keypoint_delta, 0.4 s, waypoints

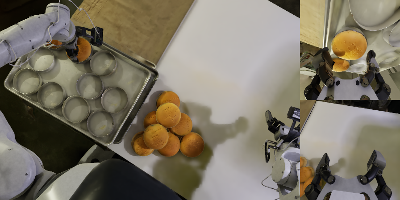R 477 977 91, 23 59 78, 96 2 -30, 119. L -298 1077 379, 0 100 0, -2 0 -100, 100. Camera 1155, 0 99 15, 100 0 0

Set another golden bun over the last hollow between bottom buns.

R500500500496500501504500499 L501510500499500503499501494
